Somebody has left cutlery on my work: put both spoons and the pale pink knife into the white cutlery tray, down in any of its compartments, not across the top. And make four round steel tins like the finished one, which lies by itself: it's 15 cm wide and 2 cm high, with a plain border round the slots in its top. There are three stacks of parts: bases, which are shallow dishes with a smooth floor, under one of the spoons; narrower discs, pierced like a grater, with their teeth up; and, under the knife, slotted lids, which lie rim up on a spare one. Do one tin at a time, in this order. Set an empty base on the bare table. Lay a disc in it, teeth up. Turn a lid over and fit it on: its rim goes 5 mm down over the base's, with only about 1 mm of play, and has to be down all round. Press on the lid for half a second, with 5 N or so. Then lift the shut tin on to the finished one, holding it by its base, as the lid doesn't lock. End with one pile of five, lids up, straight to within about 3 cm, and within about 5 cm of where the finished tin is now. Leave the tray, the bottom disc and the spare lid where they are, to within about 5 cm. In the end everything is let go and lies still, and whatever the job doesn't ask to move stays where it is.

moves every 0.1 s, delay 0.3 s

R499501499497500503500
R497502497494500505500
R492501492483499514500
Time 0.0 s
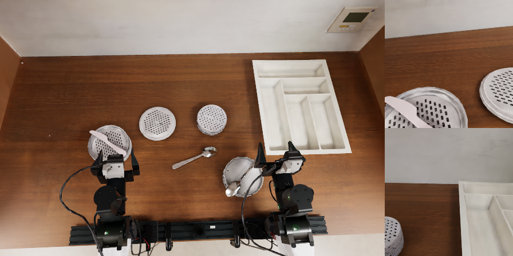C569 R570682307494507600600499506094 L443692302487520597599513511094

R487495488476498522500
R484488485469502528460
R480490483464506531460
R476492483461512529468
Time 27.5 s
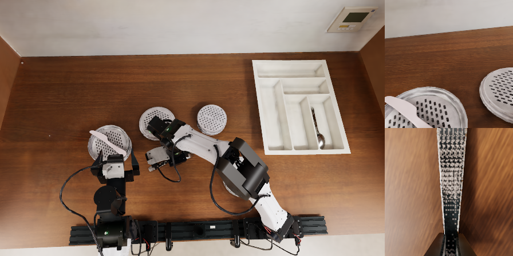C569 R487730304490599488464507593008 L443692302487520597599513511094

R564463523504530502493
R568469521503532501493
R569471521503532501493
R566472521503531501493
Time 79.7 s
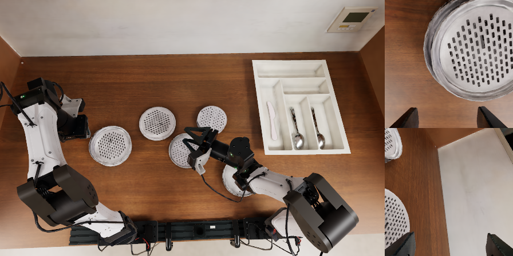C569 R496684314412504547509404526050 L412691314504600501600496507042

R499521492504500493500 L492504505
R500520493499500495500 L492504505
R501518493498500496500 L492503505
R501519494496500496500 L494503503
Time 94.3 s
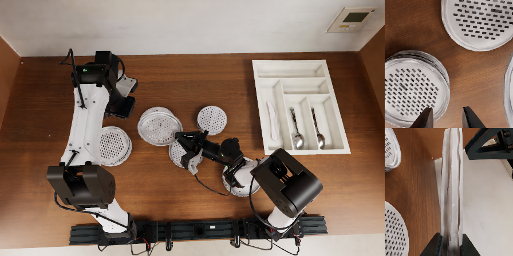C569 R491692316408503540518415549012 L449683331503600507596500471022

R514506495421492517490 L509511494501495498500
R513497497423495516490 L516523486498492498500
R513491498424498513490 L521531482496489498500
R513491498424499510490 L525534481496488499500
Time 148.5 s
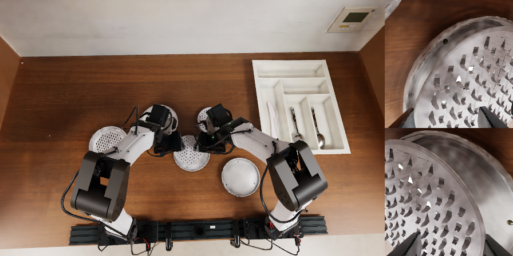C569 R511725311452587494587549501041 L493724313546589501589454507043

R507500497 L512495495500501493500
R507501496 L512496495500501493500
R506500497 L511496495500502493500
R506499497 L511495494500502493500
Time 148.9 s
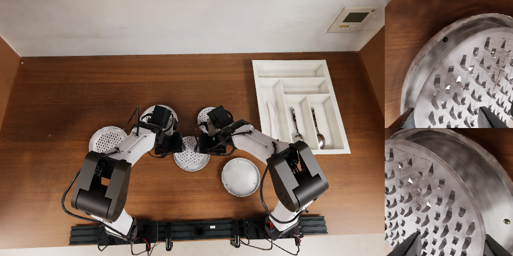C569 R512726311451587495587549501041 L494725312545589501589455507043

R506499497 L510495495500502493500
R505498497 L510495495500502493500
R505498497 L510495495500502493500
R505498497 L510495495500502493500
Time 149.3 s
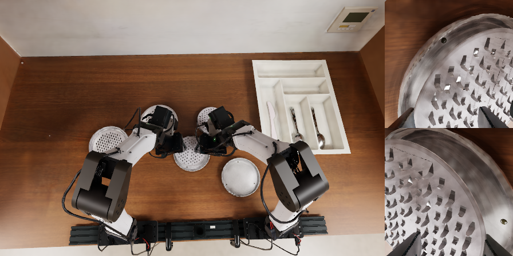C569 R512726311450587495587550500041 L494725312545589501589455507043

R505498497 L510495495500502493500
R505498497 L510494495500502493500
R506499497 L511495494500502493500
R507499498 L511496494500502493500
R508501498 L513498493500502493500
R509501499 L514500492500502493500
R509501499 L513500491499502493500
R507501499 L512499491499501493500
R506500499 L511498491499501493500
R505499499 L510498491498502493500
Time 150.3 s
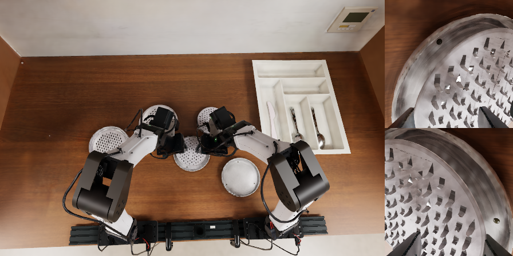C569 R514727311451587495587549500041 L496726312545589502589455506043

R504499500 L509497492498502493500
R504498500 L509496492498502493500
R504498500 L509496492498502493500
R504498500 L509496492498502493500
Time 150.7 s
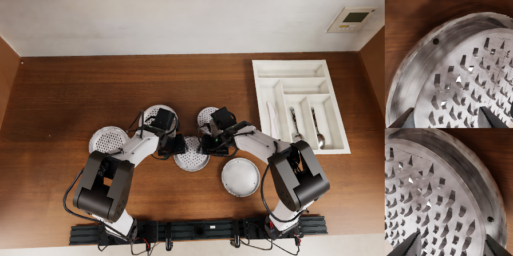C569 R514727310451587494587549501041 L496726312545589503589455507043

R504498500 L509496492498502493500
R504498500 L509496492498502493500
R505498500 L507497493498502493500
R506498500 L506497494498502493500
R509497500 L504496496498502493500
R512496501 L501496497499502494500
R516494502 L496494498499502494500
R519492502 L492493498499501495500
R522491502 L486492500500501496500
R525492503503501499500 L481491502
R524496502503502497500 L482492505503499499500
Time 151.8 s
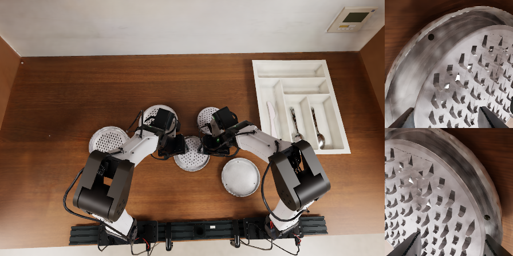C569 R515726310448585493586552501041 L497726310549587500587451506043

R527496502502502495500 L480488507504499501500
R531495501501503494500 L476485508505498502500
R530494504502503494500 L476482510506497503500
R527493507504503494500 L477482512507497503500
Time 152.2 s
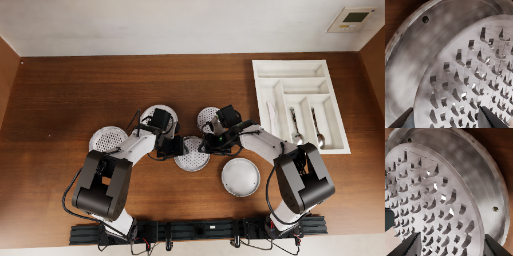C569 R515723309445583492583556504041 L497725308553585495585447506043

R523496508504503494500 L480486512507497504500
R522498509505503494500 L481491511507497504500
R522500510505504494500 L481494510506497505500
R522500510504504493500 L481495509505497505500
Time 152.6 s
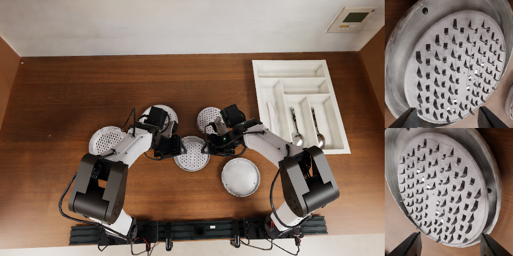C569 R518720308445583490583556503041 L495721308554584495584446506043

R522501509504504493500 L481495509505496505500
R522502509504504493500 L481495509506496505500
R518502508504503493500 L484497507505497505500
R514504504502502494500 L488501503503498504500
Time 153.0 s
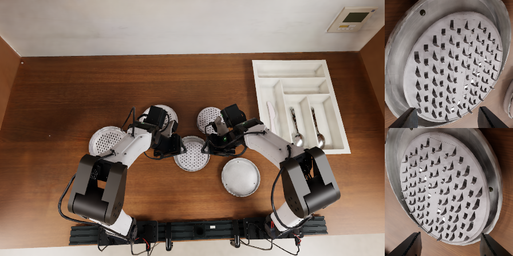C569 R519720308444583491583556503041 L494720309554584495584446505043

R509505501501501495500 L493504500500499503500
R506504500501501497500 L496505498
R503503499 L498504497
R502502498 L499503497
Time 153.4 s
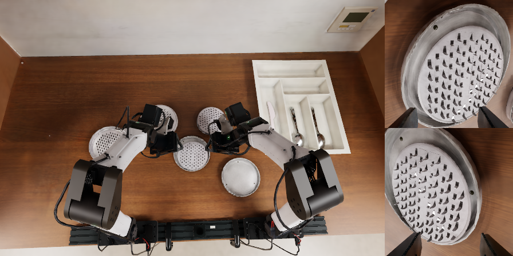C569 R522720311448585495585552503041 L491719311552586501585448505043

R501503497 L499503497
R500502497 L500502497
R500501498 L500502497
L500501498
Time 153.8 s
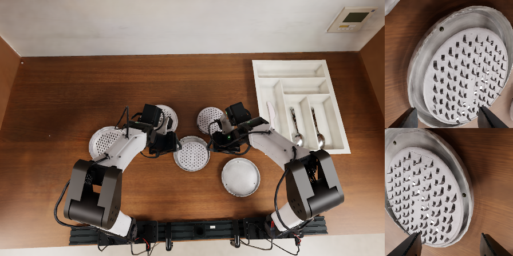C569 R523720311449586496586551503041 L490719311551586501586449505043

hold
hold
hold
R496500497499502501500
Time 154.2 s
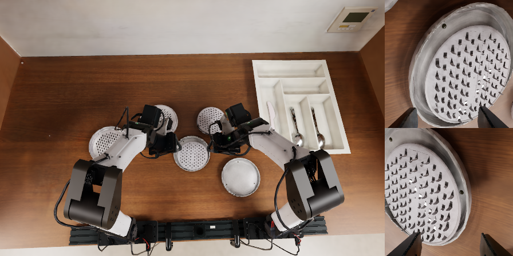C569 R523720310450586496586551503041 L490719311551586501586449505043

R493501494499504501500
R486501485499510500500
R480502477498515500500
R475503470496519499500
R476505469495523498500
R478507470494526498500
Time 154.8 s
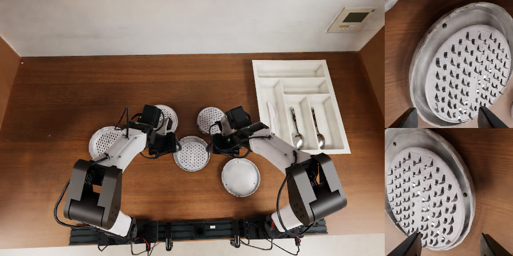C569 R520720308447585502585553500041 L490719311551586501586449505043

R479507471494527497500
R484510478494526497500
R487513485496523497500
R494514495497518497500
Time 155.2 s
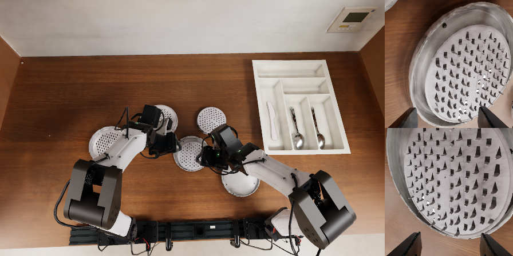C569 R510721297448585511583553484041 L490719311551586501586449505043

R498514502497512497500
R499513507498508496500
R498514507498504496500
R496510509499503497500
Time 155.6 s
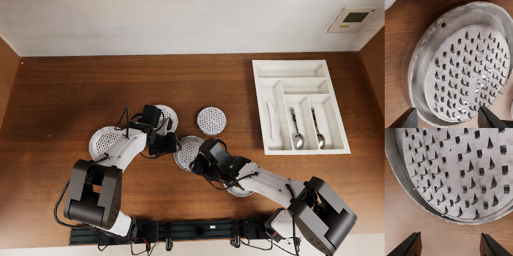C569 R506722295449584518579554470041 L490719311551586500586449505043

R493505512
R491503514
R490502515
R492502513
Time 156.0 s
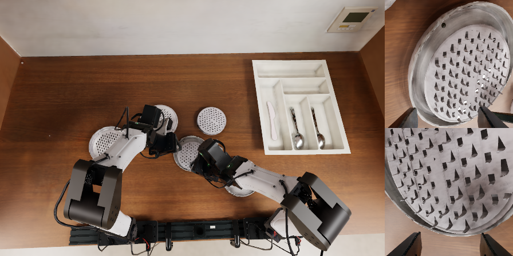C569 R507726295452586516580550467041 L490719311551586500586449505043

R494502512
R494501510
R495501509
R495499508
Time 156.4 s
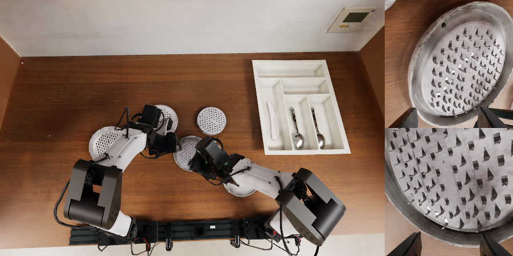C569 R505726297452586516580550467041 L490719311551586500586449505043

R496498507
R496492505
R497487504
R497478504
R495470505503501501500
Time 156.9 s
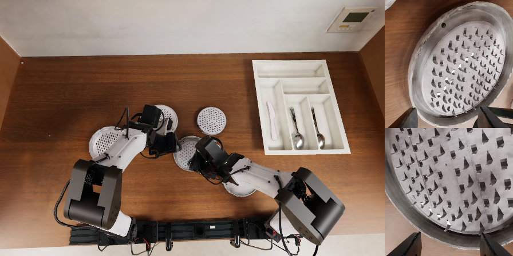C569 R505726297453587516580550466041 L490719311551586500586449505043

R493472506503501502500
R493478506503501502500
R494487506
R495491505
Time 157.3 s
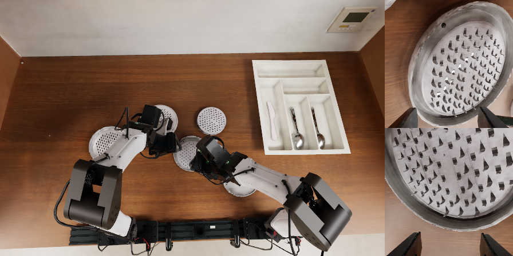C569 R506721296453587515580549466041 L490719311551586500586449505043

R494493506
R494493506
R494493506
R494493506
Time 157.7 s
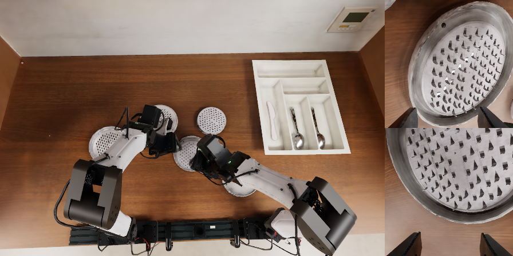C569 R506719296453587516580550466041 L490719311551586500586449505043

R496495505
R498498503
hold
hold
hold
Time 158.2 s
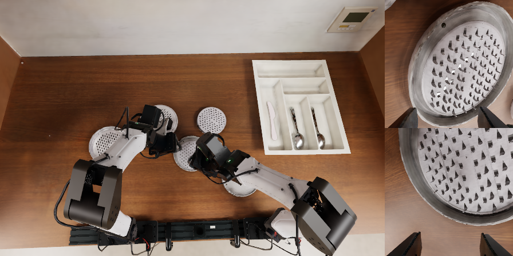C569 R505717297452586518579551466041 L490719311551586500586449505043

R500502499
R500502499
R500502499
R500502499
R500502499
R500502499
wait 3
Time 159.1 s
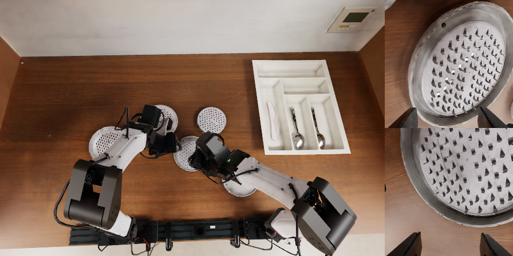C569 R505717298453586518579551466041 L490719311551586500586449505043

hold
R499498500503496500500 L493498501501500501500
R498496501506492500500 L486496501502500503500
R497491504518479502500 L469490503504499506500
R495485506530468503500 L456484506507499510500
R498484504538460501509 L443477510510499513500
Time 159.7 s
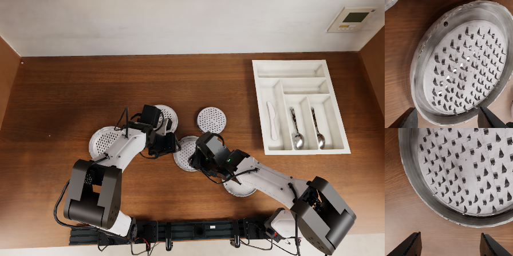C569 R505717298453586518580550467041 L488719310551586499586450507043

R501485501542457498509 L439474514512501515500
R501485500545457496505 L435473515511502516500
R502485501548458494500 L433474514510503517500
R502485502552459492500 L429473513508504518500
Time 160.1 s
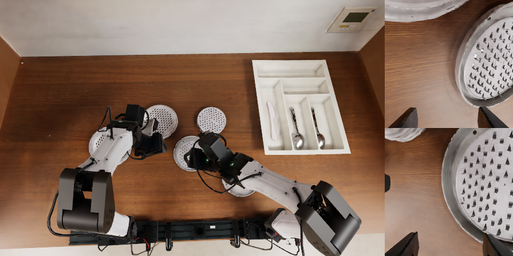C569 R501712301440575529580558514049 L472715310542591502590458511043

R501485502556459490500 L426472512507505519500
R502486501558462488500 L427473511505506519500
R502486500558465487500 L429477509502506519500
R502486500561469485500 L434482507499506517500
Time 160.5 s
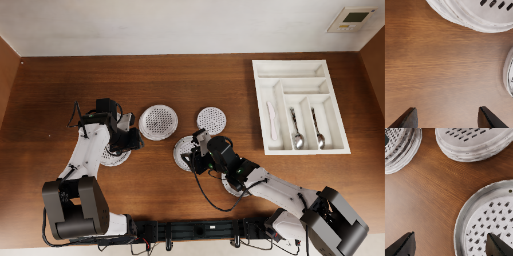C569 R499705305428558539564533569049 L450708312529595506595470511043

R501487501563471484500 L437485506497506516500
R502492500563475482500 L443486505496505514500
R503498500561479480500 L447487505496505513500
R502499499561483479500 L453489504496504511500
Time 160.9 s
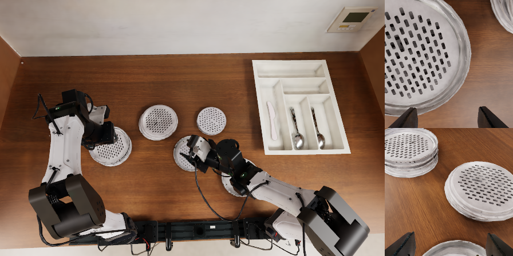C569 R497696308418535546539475588049 L429700314515599506598485509043

R502498500561486480500 L457490503496504510500
R502499499559490480500 L468492503496503508500
R503500500557492480500 L476494502497503507500
R504503499544495483500 L485497502498503505500
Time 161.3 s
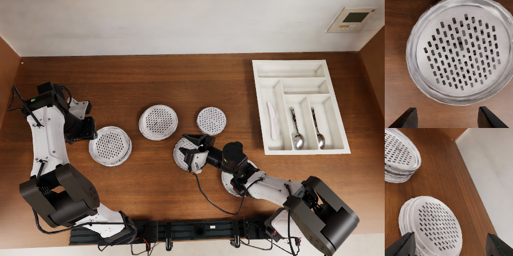C569 R495689311414514548519420557049 L415696315507600502599493508043

R505505498533497486500 L490499501499502504500
R505506497519498491500 L493500501499501503500
R505506497510498494500 L494500501
R506507497504499496500 L494500501
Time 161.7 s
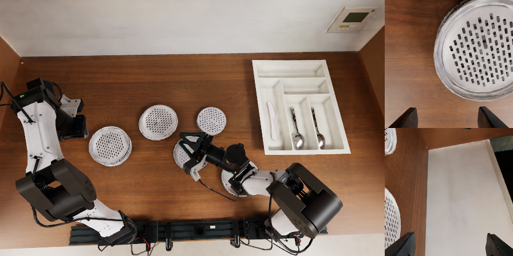C569 R494687312412502547504401511049 L410694316503600500600497505043

R506506497502499498500 L494500501
R506506497 L496500501
R506506497 L497500501
R505506497
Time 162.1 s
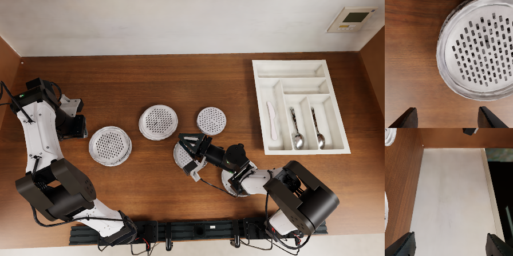C569 R494687312411501546500400503049 L409694316502600499600498505043

R503504498
R502501499
hold
hold
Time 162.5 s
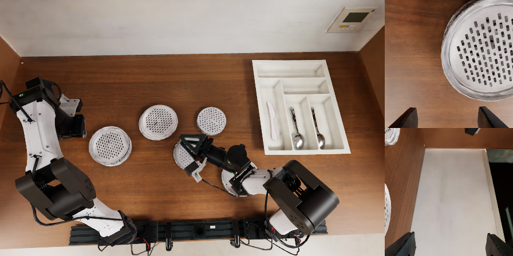C569 R495688311411502546499400502049 L408694316501600499600499505043

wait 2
L500505500
L499509501
L498524500
L498537499
L501547494496500498500
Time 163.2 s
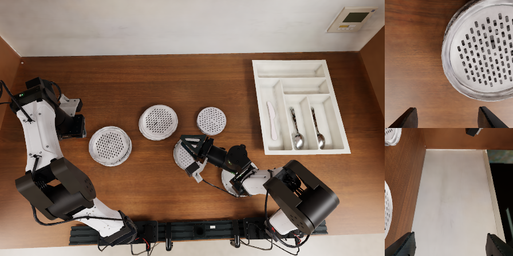C569 R495688311411502546499400503049 L408695317500600500600500505043

L503546492496500498500
L504538491496500498500
L504531491497500498500
L503527492
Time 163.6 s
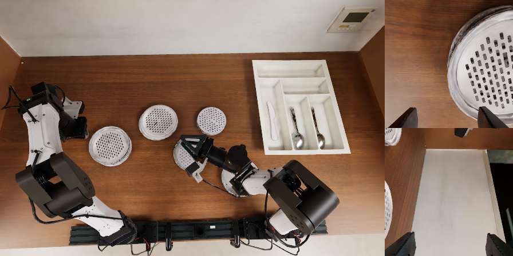C569 R495688311411502546499400503049 L407706318500600501600500505043

L503525492
L504522492497500499500
L504517493497500499500
L504515493
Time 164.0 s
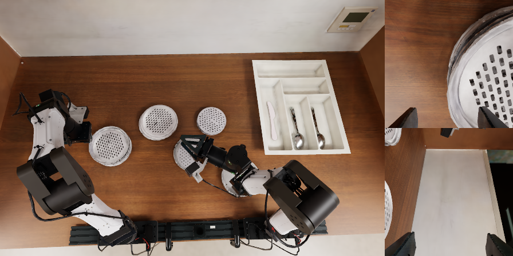C569 R495688311411502546499400503049 L406714318500600501600500506043

L504515494
L505516493
L505516493
L505515493
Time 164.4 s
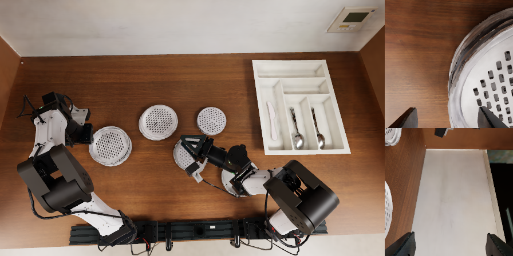C569 R495688311411502546499400503049 L406717318500600500600500506043

L505513493
L505511492
L505509493
L505508493
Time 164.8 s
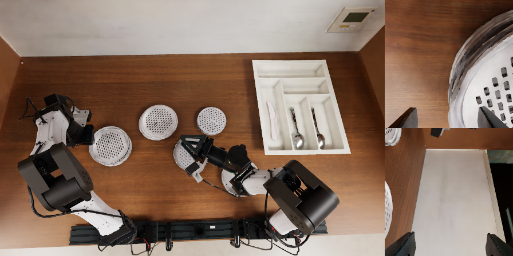C569 R495688311411502546499400503049 L406720318500600500600500506043

L504508494
L504508494
L503505495
L503503497
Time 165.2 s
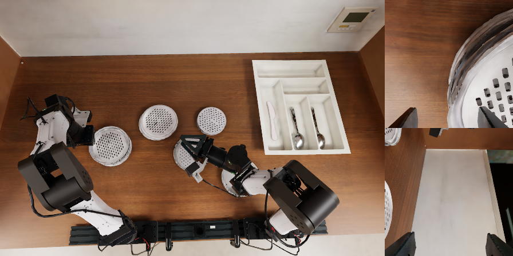C569 R495688311411502546499400503049 L407720317500600499600500506043

L502501499
hold
hold
L501501499500500499460
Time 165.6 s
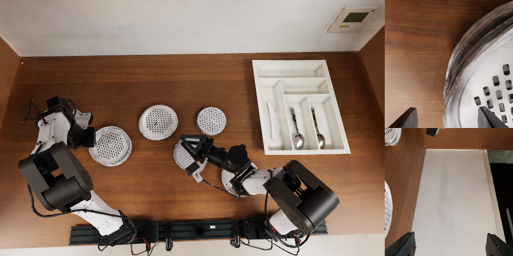C569 R495688311411502546499400503049 L407722316501600498600499506043

L500500499500500499460
L499500499500500500483
hold
hold
hold
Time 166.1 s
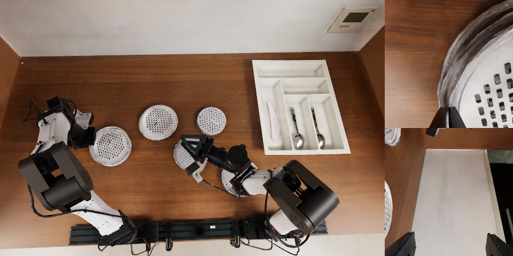C569 R495688311411502546499400503049 L408722316502600498600499505003

L499495500
L499492500
L503483501500501500498
L507473504501502501498
L519463512503505502498
L530454522506508503498
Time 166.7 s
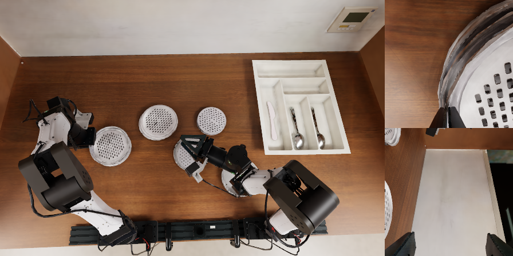C569 R495688311411502546499400503049 L408722315502600496600498505003

L542448526508510503498
L546447527509509503498
L550447526508509502498
L552447526508509501498
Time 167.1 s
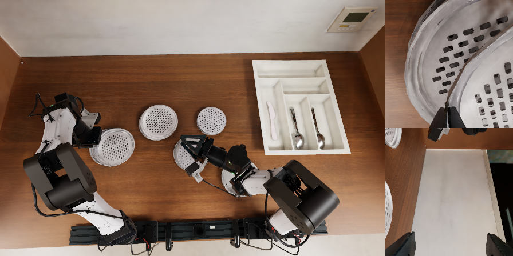C569 R495688311411502546499400503049 L418715316502600491600497496003

L549450525508508501498
L545453522509506500498
L540457519508505500498
L538461517507505500498
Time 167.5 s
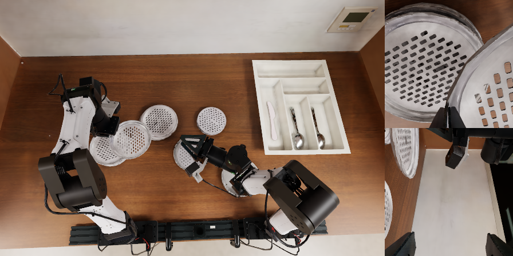C569 R495688311411502546499400503049 L436703322501600492598498482003

L533466516506504500498
L530472514505504499498
L521481511503502499498
L515486508
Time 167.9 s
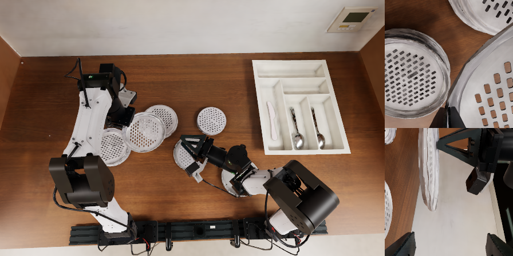C569 R495688311411502546499400503049 L449692326499600496596499473003

L509489506
L506490505
L504491504
L504491504
